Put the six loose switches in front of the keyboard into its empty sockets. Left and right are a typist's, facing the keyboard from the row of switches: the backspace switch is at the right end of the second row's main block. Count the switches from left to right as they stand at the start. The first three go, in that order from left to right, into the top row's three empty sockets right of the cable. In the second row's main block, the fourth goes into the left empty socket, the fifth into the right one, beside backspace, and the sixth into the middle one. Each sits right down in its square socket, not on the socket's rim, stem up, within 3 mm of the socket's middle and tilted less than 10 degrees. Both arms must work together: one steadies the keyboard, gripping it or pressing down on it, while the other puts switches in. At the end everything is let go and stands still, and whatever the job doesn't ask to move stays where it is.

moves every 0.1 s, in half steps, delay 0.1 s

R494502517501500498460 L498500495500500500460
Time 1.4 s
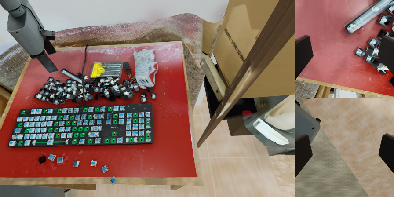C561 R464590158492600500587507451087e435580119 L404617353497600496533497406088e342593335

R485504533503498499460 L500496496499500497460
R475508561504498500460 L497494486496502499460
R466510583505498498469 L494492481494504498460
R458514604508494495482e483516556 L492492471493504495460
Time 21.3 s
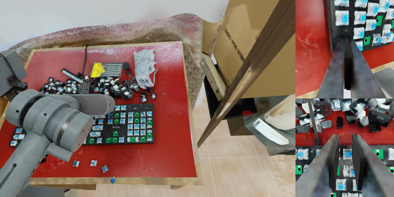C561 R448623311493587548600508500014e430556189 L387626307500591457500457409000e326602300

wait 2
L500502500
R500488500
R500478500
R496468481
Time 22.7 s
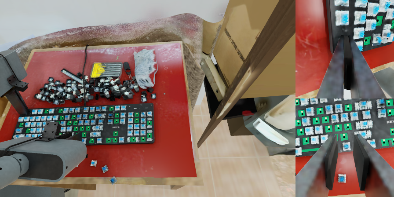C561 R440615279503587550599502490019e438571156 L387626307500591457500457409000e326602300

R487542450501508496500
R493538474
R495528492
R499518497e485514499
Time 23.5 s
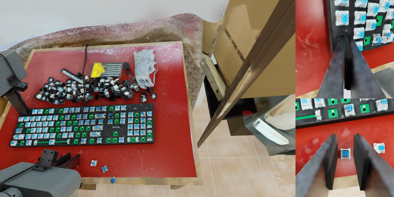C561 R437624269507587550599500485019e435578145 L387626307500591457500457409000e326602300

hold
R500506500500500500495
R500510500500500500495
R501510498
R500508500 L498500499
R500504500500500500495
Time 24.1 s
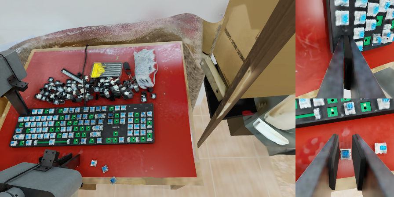C561 R437626269507586550599500485015e434578145 L387626307500591457500457409000e326602300

R500502500500500500495
R500500500500500500495
R498500499500500500495
R500500500500500500495
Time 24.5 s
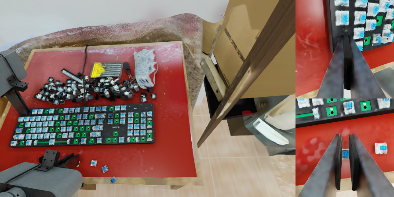C561 R438626269507586550599500485008e434578145 L387626307500591458500458409000e326602300

R500500500500500500495
R500500500500500500495
R500500500500500500506
hold
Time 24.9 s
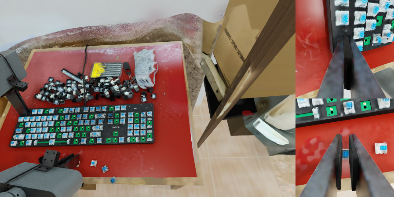C561 R438626269507586550599500485007e434578145 L387626307500591458500458409000e326602300

hold
hold
hold
R500488500
R500476500
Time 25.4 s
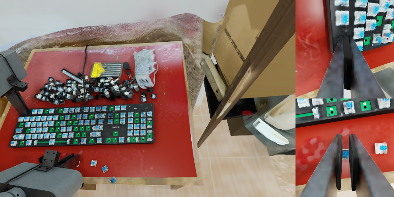C561 R437626269507587550599500485007e434578146 L387626307500591458500458409000e326602300

R509460516
R518448532500498500500
R533454564501494503500
R546470586500492504500
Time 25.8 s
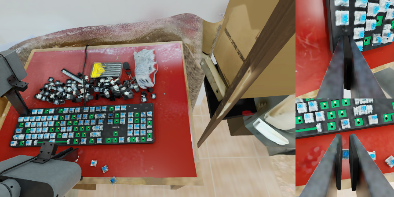C561 R440619274506587549599500486007e437574152 L387626307500591458500458409000e326602300

R552480599498492506500
R553486604498490506500
R550492600500490504500e484448605
R547496595500490506500e480440604
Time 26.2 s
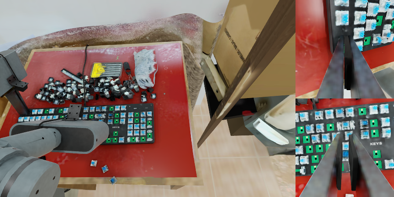C561 R452616294500588548600504494007e437564171 L387626307500591458500458409000e326602300

R535508577500492506500
R528514562500494504500 L500502500
R515522534
R504520512
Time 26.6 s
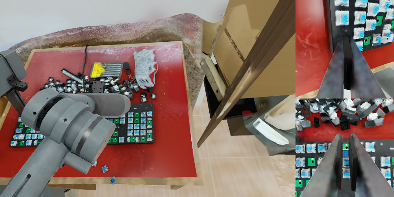C561 R460618308494587548600507499007e433553188 L387626307500591458500458409000e326602300

R499516504
R497512501
R500506500
R500506500
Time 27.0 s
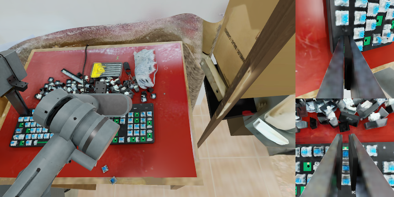C561 R460621309494587548600507499007e432552190 L387626307500591458500458409000e326602300

Re504490501
Re506490502
hold
hold
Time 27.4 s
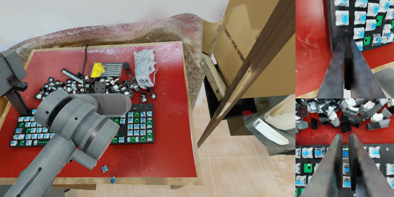C561 R459621310494587549600507500007e433552190 L387626307500591458500458409000e326602300

hold
R500502500
R500504500
R500506500
R502506501
R504504501
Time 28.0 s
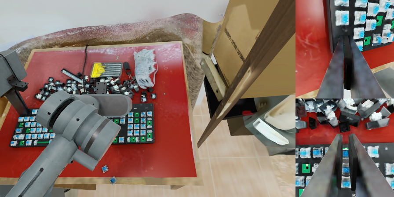C561 R460622310494587549600508499007e433552190 L387626307500591458500458409000e326602300

R504504500
R504504501
R502504501 L500500500
R498504499
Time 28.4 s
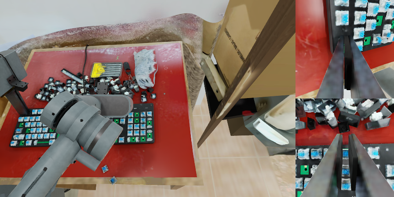C561 R460623310493587549600508499006e432551191 L387626307500591458500458409000e326602300

R498504499e504494501
Re504492501
hold
hold
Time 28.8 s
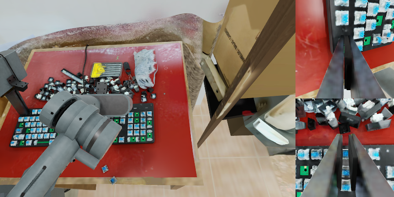C561 R460623311494587549600507500006e433550191 L387626307500591458500458409000e326602300

hold
R500500500500498500514
R500500500500498500507
hold
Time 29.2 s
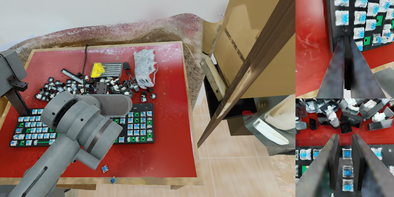C561 R459623311493587549600508500015e433550191 L387626307500591458500458409000e326602300

hold
hold
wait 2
R500488500
R500478500
